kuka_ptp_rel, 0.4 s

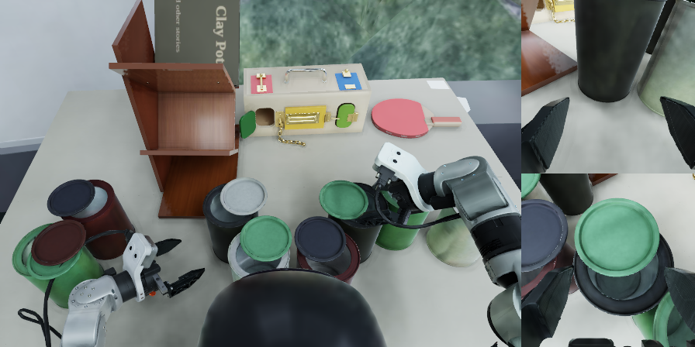R joints -87 -64 65 35 50 32 66, 382 -156 159, 31 63 -71, 88 -48 -4, 80. L joints -16 38 9 8 -26 16 -60, 320 170 74, 61 -75 -26, -75 -65 11, 81. Camera 7 7 674, 65 4 -76, 3 -100 -3

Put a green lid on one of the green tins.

R: PTP_REL {A1 0.12, A2 0.12, A3 0.11, A4 -0.10, A5 -0.09, A6 -0.16, A7 -0.35}
R: GRIP(80.8)
